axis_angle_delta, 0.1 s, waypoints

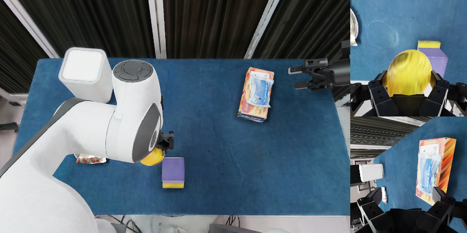R 544 -331 176, 10 81 -57, -6 -57 -82, 85. L 267 98 177, -21 -2 -98, 12 -99 0, 68. Camera 112 12 865, 36 3 -93, 9 -100 0

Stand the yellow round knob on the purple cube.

right position: -0.3 -0.2 1.2; rotation: 0.41 0.88 -0.23 0.9; gripper: 8.5
left position: -1.1 -2.0 0.7; rotation: -0.17 -0.04 -0.98 1.8; gripper: 2.8
